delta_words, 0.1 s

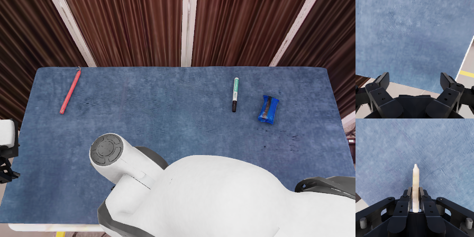R -137 816 151, 0 100 1, 60 -1 80, 11. L -461 722 187, -1 100 0, 25 0 -97, 85. Camera 884, 1 91 40, 100 -1 0

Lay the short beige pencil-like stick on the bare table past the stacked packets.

R left 10 down 21 near 13 tipaway 0 close 11 L right 0 close 1
